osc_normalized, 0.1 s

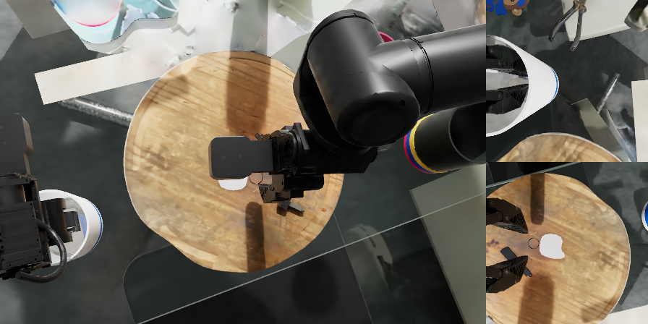R 234 -27 86, 4 11 -99, 96 -27 1, 39. L 254 295 78, 1 2 -100, -11 -99 -2, 14. Camera 203 141 867, 7 -18 -98, -32 -94 15

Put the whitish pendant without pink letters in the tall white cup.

[-0.002, -0.007, -0.004, -0.017, -0.001, 0.004, 0.30, -0.007, -0.016, 0.073, 0.006, 0.003, 0.001, 0.71]
